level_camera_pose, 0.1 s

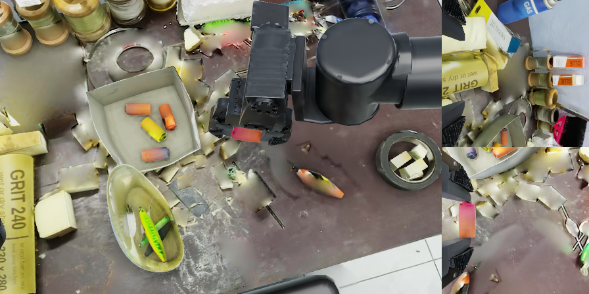R 42 680 241, -5 100 4, 99 5 -14, 50. L -376 623 112, 0 57 82, 100 0 0, 82. Camera 767, 0 95 31, 100 0 0
R510670310495600504599505486050 L406656278500557582600500500082

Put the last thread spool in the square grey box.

R502669313493600506599508486039
